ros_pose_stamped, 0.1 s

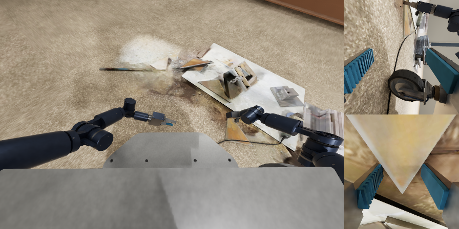R 548 -509 16, 30 0 -95, -3 100 -1, 46. L 441 -13 141, -9 -94 -34, -9 -33 94, 62. Base. Camera 153 -2 879, 44 -1 -90, -1 -100 1
right_pose: {position: {x: 0.5479, y: -0.5092, z: 0.0159}, orientation: {x: -0.015, y: 0.988, z: -0.001, w: 0.154}}
right_gripper: {position: 0.0459}
left_pose: {position: {x: 0.4411, y: -0.0127, z: 0.1411}, orientation: {x: 0.817, y: -0.063, z: -0.009, w: 0.574}}
left_gripper: {position: 0.0624}
base: {forward: 0.0000, left: 0.0000, turn_left: 0.000}

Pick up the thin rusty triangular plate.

right_pose: {position: {x: 0.5428, y: -0.5103, z: 0.0165}, orientation: {x: -0.013, y: 0.988, z: -0.002, w: 0.154}}
right_gripper: {position: 0.0000}
left_pose: {position: {x: 0.4411, y: -0.0126, z: 0.1411}, orientation: {x: 0.817, y: -0.063, z: -0.009, w: 0.573}}
left_gripper: {position: 0.0614}
